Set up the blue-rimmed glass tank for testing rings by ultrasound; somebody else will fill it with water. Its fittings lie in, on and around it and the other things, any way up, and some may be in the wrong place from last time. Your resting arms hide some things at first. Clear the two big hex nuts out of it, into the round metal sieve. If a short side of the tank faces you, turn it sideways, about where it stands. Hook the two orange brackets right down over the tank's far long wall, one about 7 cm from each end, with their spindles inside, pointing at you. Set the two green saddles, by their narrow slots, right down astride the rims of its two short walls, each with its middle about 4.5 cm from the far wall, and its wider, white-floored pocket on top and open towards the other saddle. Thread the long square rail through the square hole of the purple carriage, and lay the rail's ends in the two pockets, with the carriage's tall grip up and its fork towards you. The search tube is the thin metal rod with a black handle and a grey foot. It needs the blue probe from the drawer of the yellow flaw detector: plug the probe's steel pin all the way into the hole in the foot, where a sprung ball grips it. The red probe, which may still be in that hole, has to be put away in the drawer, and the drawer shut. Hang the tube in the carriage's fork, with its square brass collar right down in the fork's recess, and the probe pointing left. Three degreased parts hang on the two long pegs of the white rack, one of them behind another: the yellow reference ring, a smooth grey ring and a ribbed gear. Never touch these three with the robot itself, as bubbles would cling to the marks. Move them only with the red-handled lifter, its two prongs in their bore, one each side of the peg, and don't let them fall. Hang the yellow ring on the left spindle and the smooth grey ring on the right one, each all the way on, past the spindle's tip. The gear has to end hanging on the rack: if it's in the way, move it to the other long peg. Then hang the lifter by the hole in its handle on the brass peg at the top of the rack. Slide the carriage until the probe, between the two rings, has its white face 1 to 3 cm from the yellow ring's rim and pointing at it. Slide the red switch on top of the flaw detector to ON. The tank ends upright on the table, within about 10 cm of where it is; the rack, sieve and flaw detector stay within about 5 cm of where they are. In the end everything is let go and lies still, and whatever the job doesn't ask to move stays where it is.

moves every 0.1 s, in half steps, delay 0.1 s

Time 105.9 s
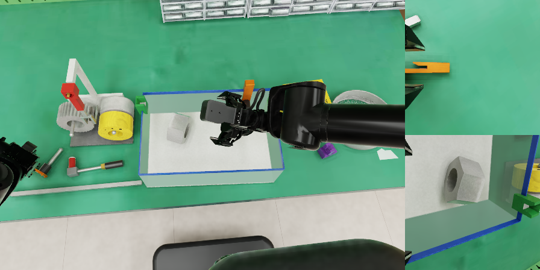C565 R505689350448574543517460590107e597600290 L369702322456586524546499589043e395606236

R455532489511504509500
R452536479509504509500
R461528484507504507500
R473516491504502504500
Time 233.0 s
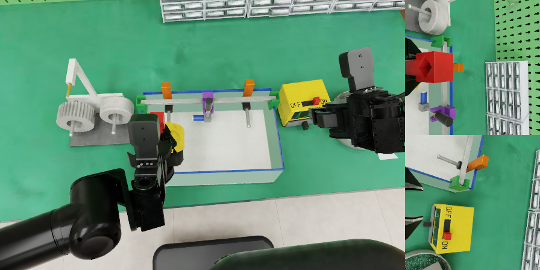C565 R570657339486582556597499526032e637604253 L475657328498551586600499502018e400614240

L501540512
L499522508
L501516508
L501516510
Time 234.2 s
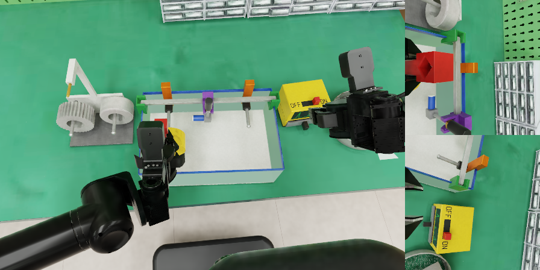C565 R570657339486582556597499526032e637604253 L475670331498552586600499502018e404620240

L500492504
L500492504
L500492504
L500492504
L500494504
L500496502
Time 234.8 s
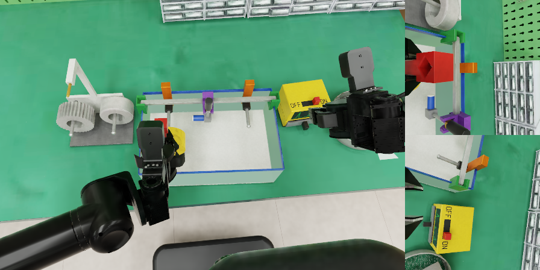C565 R570657339486582556597499526032e637604253 L475669331499551586600499502018e404620240

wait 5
L499500514
L499500530
L500500544
L501500550
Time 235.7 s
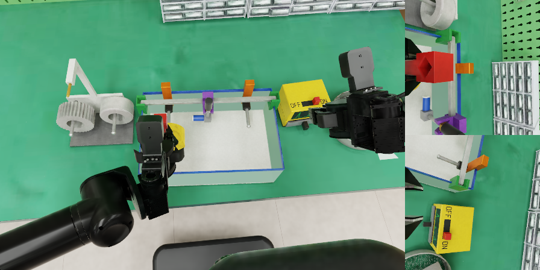C565 R570657339486582556597499526032e637604253 L475669336499551586600499502018e405620243

L499500554
L499500554
L500500544
L501500534
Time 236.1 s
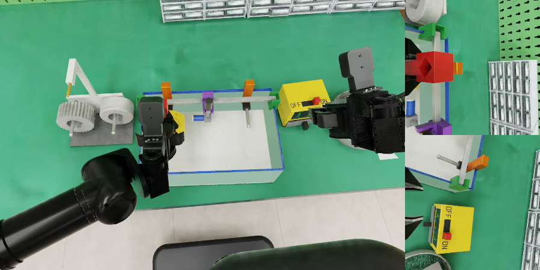C565 R570657339486582556597499526032e637604253 L475669347499551586600499502018e408621247

L502510518
L501518508
L502524502
L502530498
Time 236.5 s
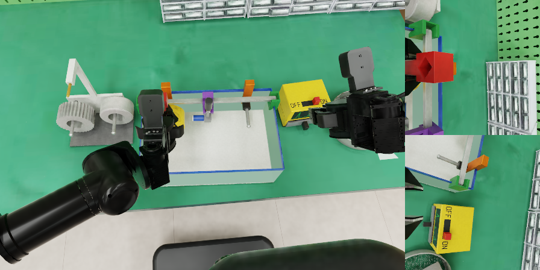C565 R570657339486582556597499526032e637604253 L474671350498550587600499502018e410622248

L505530492
L503530488
L505522466
L506516444
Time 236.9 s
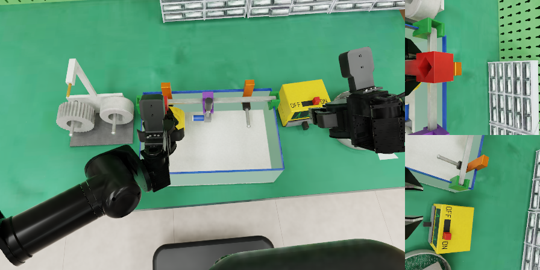C565 R570657339486582556597499526032e637604253 L475674348498549587600499503018e410623247

L504514456
L504514460e492510475
L502510458e491508473
L502512456
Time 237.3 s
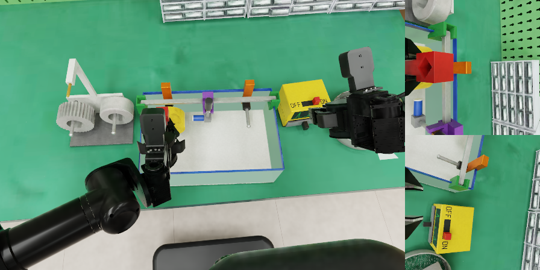C565 R570657339486582556597499526032e637604253 L475674339498550587600499502018e408624243

L501510472
L501512474
L501510474
L502512476
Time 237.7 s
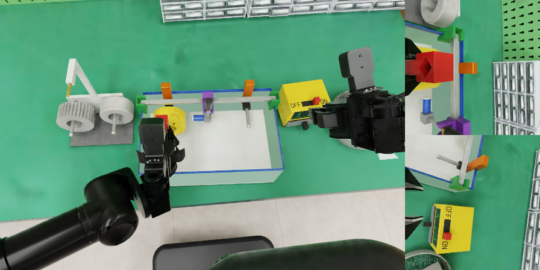C565 R570657339486582556597499526032e637604253 L475674335498550587600499502018e407624240

L502510478
L500510478
L500510478
L502512478
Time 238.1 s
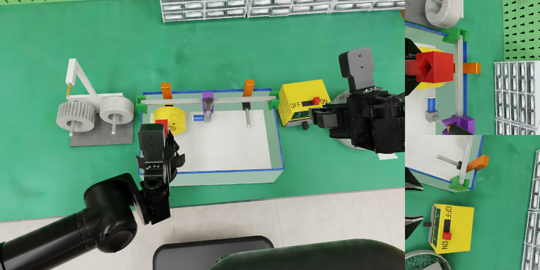C565 R570657339486582556597499526032e637604253 L475674332499550587600499502018e406624239

L502512484
L501510490
L501508494
L501510494
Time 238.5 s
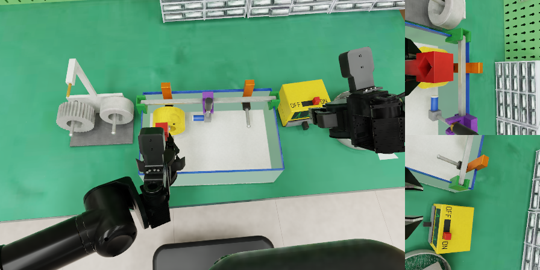C565 R570657339486582556597499526032e637604253 L475675331499550587600499502018e405624238

L501510494
L501510494
L500508496
L500506498
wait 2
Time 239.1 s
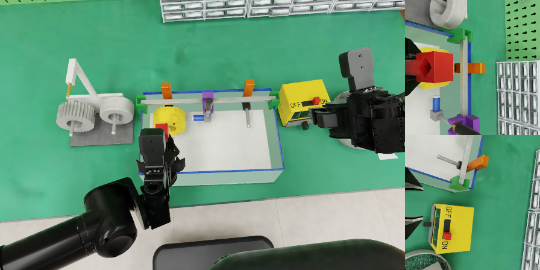C565 R570657339486582556597499526032e637604253 L475675330498550586600499502018e405623238

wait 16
L492466483
L483432468
L470402463
L464394460
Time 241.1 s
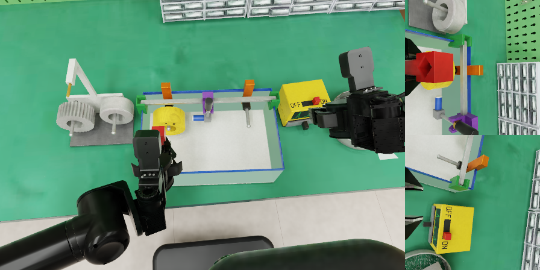C565 R570657339486582556597499526032e637604253 L472666324499552585600499502018e400617234

L446402462
L429410465
L420446480
L424478494
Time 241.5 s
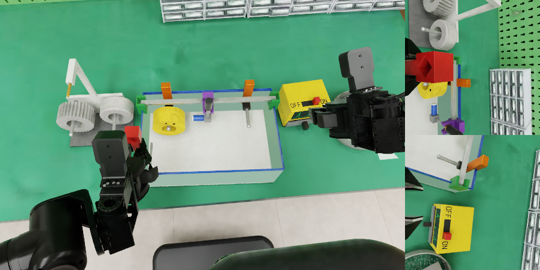C565 R570657339486582556597499526032e637604253 L460650317499551586600498502018e391602224

L424496496
L448498499
L455518509500496502490
L454536517
